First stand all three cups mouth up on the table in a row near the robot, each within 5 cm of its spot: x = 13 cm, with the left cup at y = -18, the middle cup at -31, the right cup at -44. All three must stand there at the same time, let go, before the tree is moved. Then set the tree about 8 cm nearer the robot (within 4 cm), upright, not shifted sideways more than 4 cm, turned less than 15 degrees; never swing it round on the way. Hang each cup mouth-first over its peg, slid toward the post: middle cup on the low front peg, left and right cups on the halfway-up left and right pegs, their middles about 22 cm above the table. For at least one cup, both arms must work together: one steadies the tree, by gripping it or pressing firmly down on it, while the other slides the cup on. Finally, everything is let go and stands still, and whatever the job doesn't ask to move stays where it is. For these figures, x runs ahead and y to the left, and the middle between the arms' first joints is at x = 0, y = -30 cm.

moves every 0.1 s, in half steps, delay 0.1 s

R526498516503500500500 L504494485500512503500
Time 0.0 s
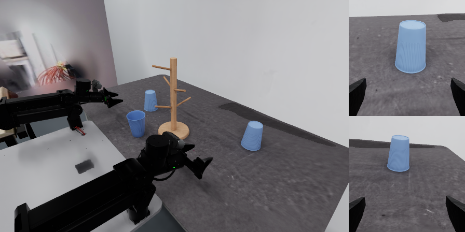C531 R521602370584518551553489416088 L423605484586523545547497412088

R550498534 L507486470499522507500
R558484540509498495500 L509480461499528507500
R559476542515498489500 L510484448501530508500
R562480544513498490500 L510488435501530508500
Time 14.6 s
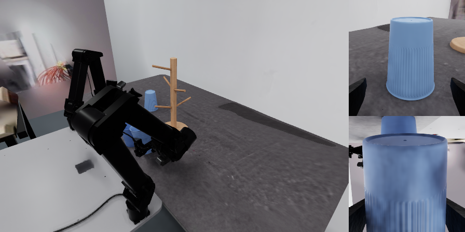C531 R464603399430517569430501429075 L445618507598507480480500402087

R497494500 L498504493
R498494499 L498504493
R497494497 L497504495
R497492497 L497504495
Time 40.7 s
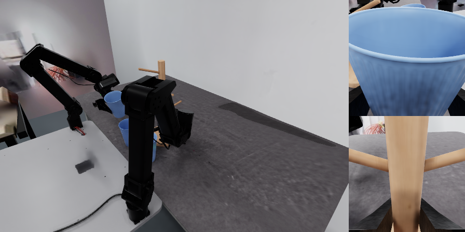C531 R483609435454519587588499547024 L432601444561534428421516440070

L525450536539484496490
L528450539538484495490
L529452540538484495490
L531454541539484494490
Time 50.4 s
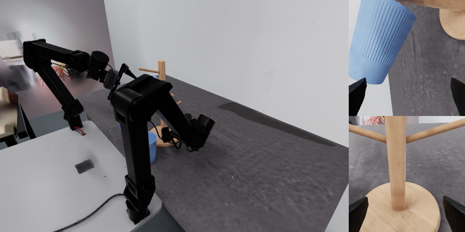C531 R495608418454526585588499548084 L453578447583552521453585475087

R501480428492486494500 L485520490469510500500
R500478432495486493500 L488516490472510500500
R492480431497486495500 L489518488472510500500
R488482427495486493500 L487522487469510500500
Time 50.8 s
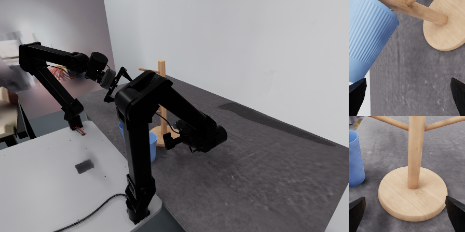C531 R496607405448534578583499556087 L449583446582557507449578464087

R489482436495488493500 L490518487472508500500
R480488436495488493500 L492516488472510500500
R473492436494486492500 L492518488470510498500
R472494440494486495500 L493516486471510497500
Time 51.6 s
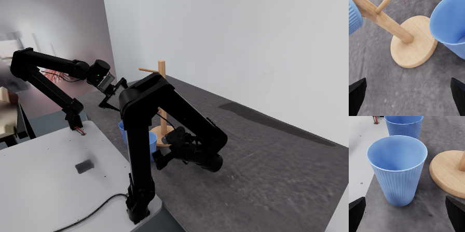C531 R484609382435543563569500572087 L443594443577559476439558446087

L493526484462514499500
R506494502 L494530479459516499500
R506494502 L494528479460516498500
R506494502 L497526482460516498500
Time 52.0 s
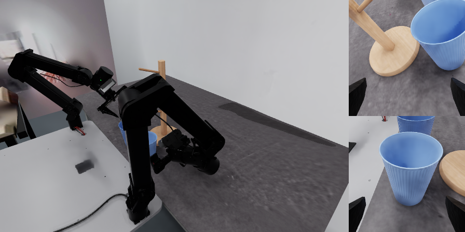C531 R482610380434544560567499574087 L441602441573554457433541438087

R505494504497506500500 L498524480462516499500
R505494504497506500500 L500522479462516499500
R505496504 L500518482463516498500
R505498504 L502506488475512495500
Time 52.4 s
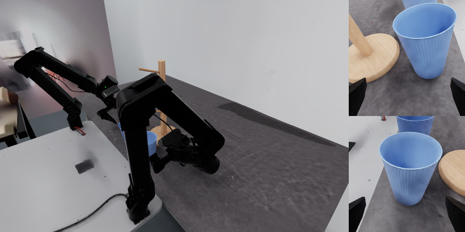C531 R482610380434545561567499574087 L439609438567545441427524436087

R505498504 L503502490478510495500
R505498504 L503508490477508496500
R505496504 L501510490478508498500
R505496504 L502500494485506496500
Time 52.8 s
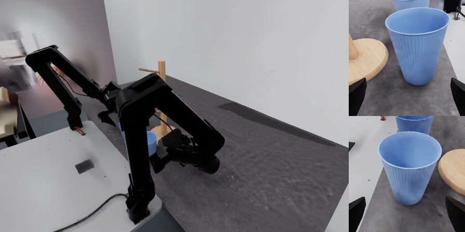C531 R482610380435545561568499573087 L439613435562533429422510438087

R505496504 L502500494485506496500
R505496504 L504504493483508499500
R503496503 L502504491481508497500
R503498503 L502504491481508497500
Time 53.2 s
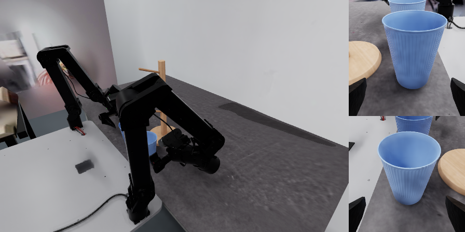C531 R482610380435545561568499573087 L439615434558526423420503440087

L501500496488504495500
L503494500495502496500
L502494501
hold
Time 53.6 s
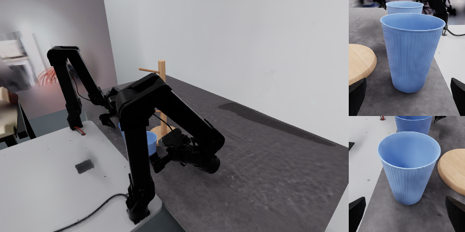C531 R482610380435545561568499573087 L439616433556520420418498442087

L502496501
L503496500
L503496500
L502496501
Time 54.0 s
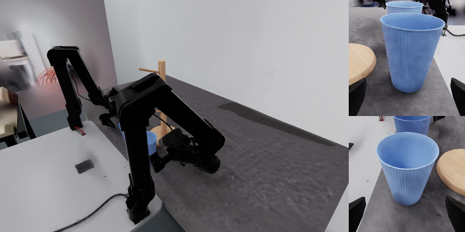C531 R482609380435545562569500573087 L439616433556520420418498442087

hold
hold
hold
hold
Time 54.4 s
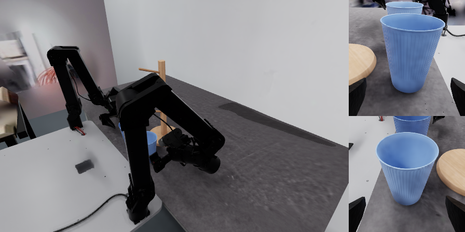C531 R482609381435545562569499573087 L439615433556520420418498442087

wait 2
R482516519506500508500 L515506479500504497500
R464532537513500513500 L529514456498506499500
R461536543514502514500 L536514454500506500500
R463534545515504513500 L540514455498504499500
R459536546517504514500 L540518452496504499500
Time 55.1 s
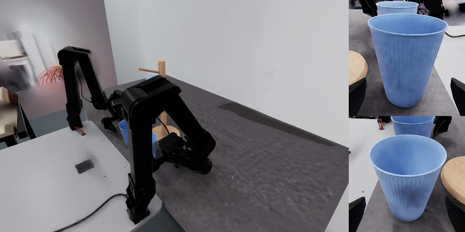C531 R476615387432535564569500573087 L443618425551519416415498447087

R471528535512502510500 L529514465
R476520532511504509500 L526508469498500496500
R472518531512504510500 L525510466498502499500
R481512526509502508500 L519508474
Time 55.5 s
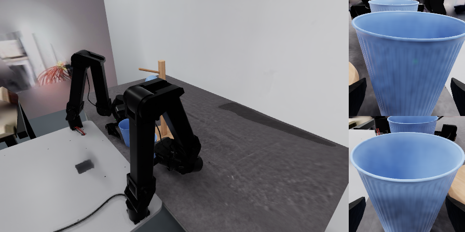C531 R469620393430524567569500572087 L449620417548516414413499451087

R492504519506502505500 L512506486500500500500
R495500509 L505506497
L503504500
R500498500503500500470 L502504501500498503470
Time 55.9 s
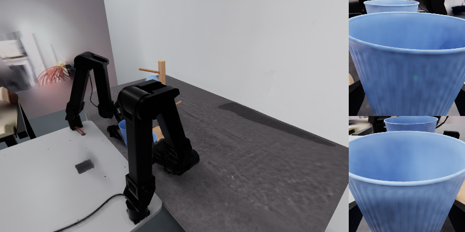C531 R467621396430520569570500571087 L451621414547516413412499452087

R498500499501498498470 L500504500500498503470
R498500499501500498483 L500504500500498503483
R500500500501500498489 L500504500502498501489
R500500500501500498489 L500504500502498501489
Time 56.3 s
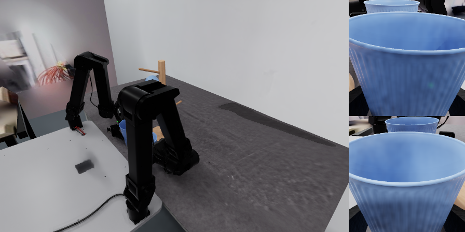C531 R467621396430519569570500571069 L451621414547516413412499452070

R500500500501500498489 L500504500502498501489
L500504500
L500504500
R500488500 L500494500
R500476500 L500482500
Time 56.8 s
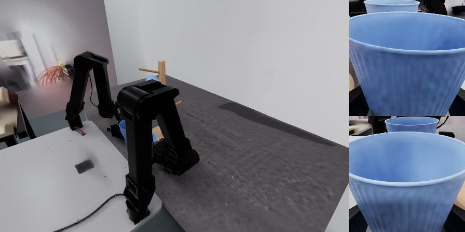C531 R467621396430519569570500571069 L451621414547516413412499452070

R505456494 L494458508
R510438488 L488442514
R503458487 L489466509
R495486491 L492496504
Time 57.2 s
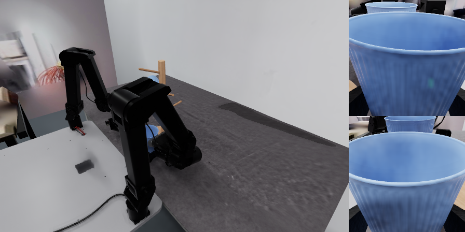C531 R469612395431519570571499571069 L450611416548515414413500451070

R497500495 L497508500
hold
hold
hold
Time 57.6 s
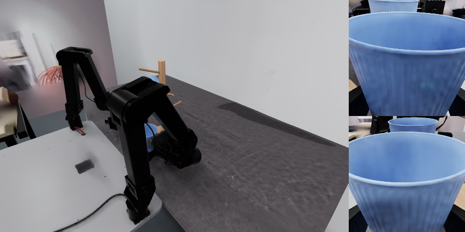C531 R468611395430519569570500571069 L450611416548517414413498451070

hold
hold
hold
hold
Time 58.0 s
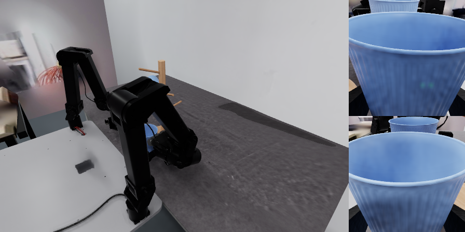C531 R468611394430519569570500571069 L450611416548517414413498451070

R507480498496508486490 L491484498488498511490
R515460494490516471490 L485470496477494525490
R522454495486522470490 L484460492470494532490
R525458492482524472490 L486458488469494534490
R529456493483524470490 L487462487469492534490
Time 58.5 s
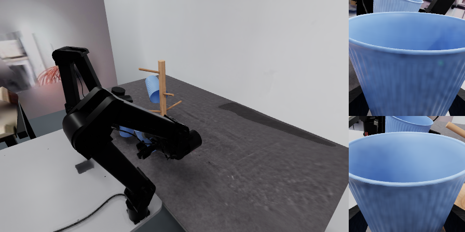C531 R470604393440532573574489566069 L448607415548513413415484450070

R530456492484524469490 L492462485469490534490
R532458490486526467490 L494464485469490537490
R535458490486526467490 L496464483471490535490
R538458492487524466490 L498466483471490535490
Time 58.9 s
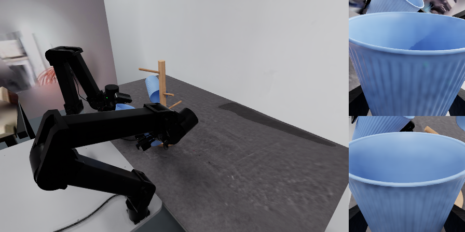C531 R476594391464552577580475554069 L445599411549506413425453454070

R538458492487524466490 L498466483469490534490
R540456492488524464490 L501468483468490536490
R543456492488524464490 L503470484469490534490
R545458493490524463490 L507472485471490535490
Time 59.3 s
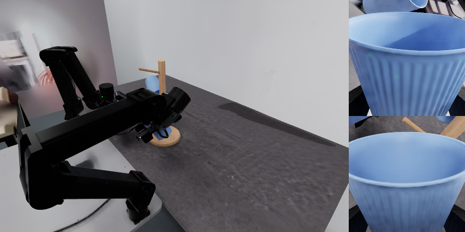C531 R482587390485563576580463546069 L443595408552502414437433461070

R546458494491524461490 L507472485471490535490
R546458494491526461490 L509474486471490535490
R548458496492526462490 L513474487469490534490
R549458497492526462490 L516476490469490534490
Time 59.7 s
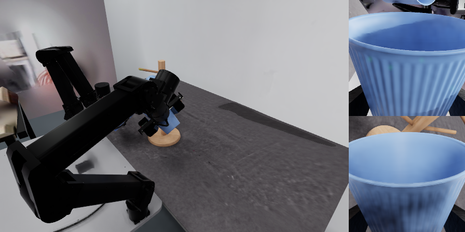C531 R490580388515571569574446539069 L443590404556499417459413474070

R548458499494526461490 L516476490469490534490
R546460502494528461490 L518476491470490532490
R547460503494528461490 L519480493471490535490
R546460504494528461490 L521482497471490535490
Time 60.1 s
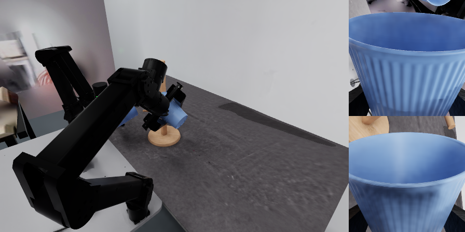C531 R497574387541569560564432535069 L445587401560497420480403489070

R545462506494528461490 L524486499471490535490
R542464506496528461490 L524488502470490532490
R538464508496526461490 L526490503470490532490
R532464511499526460490 L528492507469490534490
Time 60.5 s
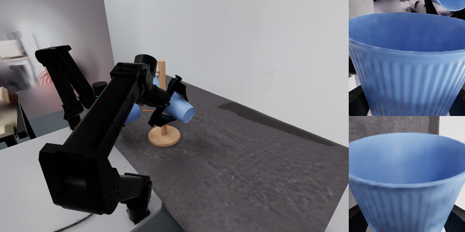C531 R503570387562562548553422534069 L448586400564497423500400504070

R528466513500526463490 L528492510472490534490
R521472509503520474490 L521494509482492521490
R517476511504518477490 L513494506491494508490
R513476513503516474490 L507492504496496502490
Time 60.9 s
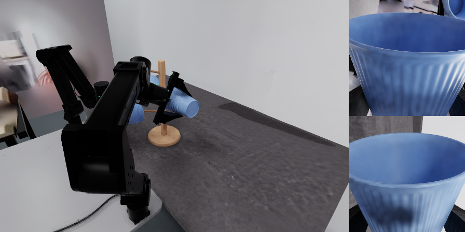C531 R508567388580549534538414534069 L452586401568499427519404520070

R513478513503516474490 L507490504
R511480515503518474490 L506490502
R508484515502518473490 L505490504
R506484515500518472490 L505490504
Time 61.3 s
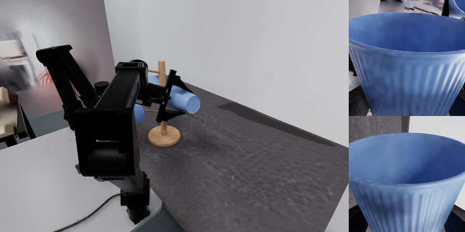C531 R509565390588539527529411535069 L452586401568499427520404520070

R505484509505512481490 L506492502
R503486505508506491490 L506492502
R502486501511504496490 L506492502
R502488501511504496490 L506492502
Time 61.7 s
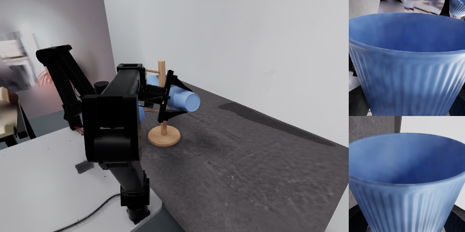C531 R510564392593531520522410537069 L452586401568499427520404520070

R502488501509504495490 L506492502
R502488504508502496490 L506492502
R502488504508502496490 L506492502
R502490504508502496490 L503494503
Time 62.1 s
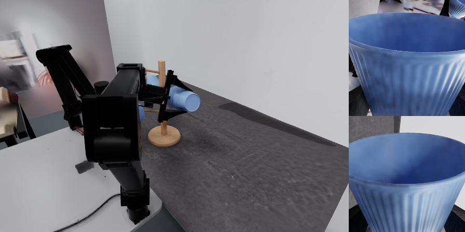C531 R510564392593530520521409537069 L452586401569499427520404521070

R502490504508502496490 L502496501
R502490504508502496490 L502496501
R502490501508502496490 L502496501
R502490501508502496490 L502496501
